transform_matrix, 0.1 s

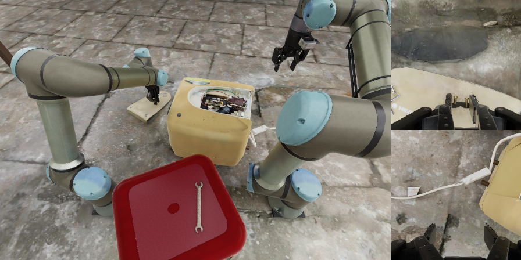R 451 -377 399, -1 0 -100, -17 99 0, 70. L 578 260 78, -11 -9 -99, -97 25 8, 27. Camera -271 1 888, 61 1 -79, 1 -100 -1
right matrix: -0.986 -0.167 -0.007 0.451 -0.167 0.986 0.002 -0.377 0.007 0.003 -1.000 0.399; gripper: 0.070
left matrix: -0.237 -0.966 -0.106 0.578 -0.965 0.247 -0.088 0.260 0.111 0.081 -0.990 0.078; gripper: 0.027

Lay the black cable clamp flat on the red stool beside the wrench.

right matrix: -0.986 -0.166 -0.008 0.451 -0.166 0.986 0.002 -0.377 0.008 0.003 -1.000 0.399
left matrix: -0.354 -0.930 -0.096 0.537 -0.929 0.361 -0.076 0.254 0.105 0.062 -0.992 0.124; gripper: 0.000
